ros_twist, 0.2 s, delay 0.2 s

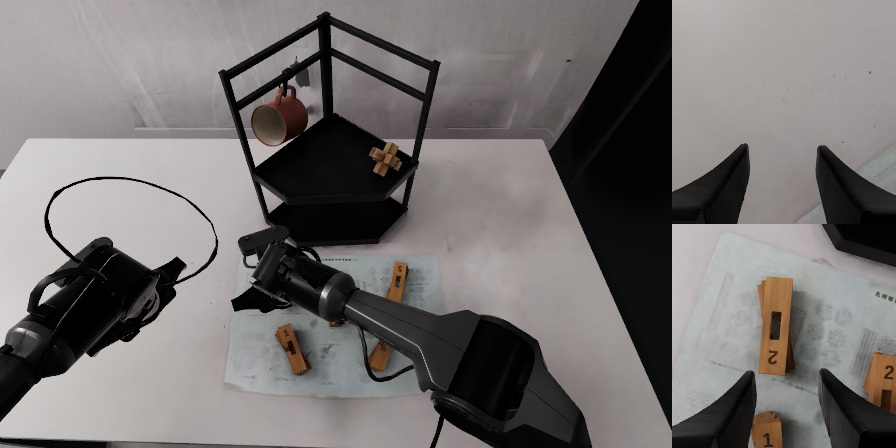R 299 110 83, 36 13 -93, 38 -93 2, 41. L 232 315 154, 25 35 -90, 83 -56 1, 43. Camera 10 2 715, 57 2 -82, 2 -100 -1

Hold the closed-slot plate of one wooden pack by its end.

right_twist: {linear: {x: -0.002, y: -0.002, z: 0.004}, angular: {x: -0.01, y: 0.00, z: 0.01}}
right_gripper: {position: 0.040}
left_twist: {linear: {x: 0.000, y: 0.000, z: 0.000}, angular: {x: 0.00, y: 0.00, z: 0.00}}
left_gripper: {position: 0.042}
